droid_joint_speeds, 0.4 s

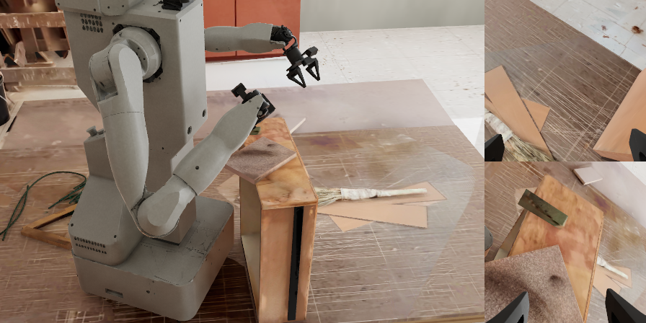R joints -27 -32 45 129 7 -10 76, 318 89 788, -23 75 -61, 60 61 52, 55. L joints -44 45 45 -118 31 41 43, 399 520 729, 67 -31 -67, -42 -91 0, 89. Camera 800 -1386 1663, -28 78 -56, 94 34 0

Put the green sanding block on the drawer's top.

[-0.60, 0.47, 0.68, -0.24, 0.26, 0.17, 0.48, 0.38, 0.01, -0.01, 0.00, 0.00, 0.00, 0.00, 0.00, 0.01]
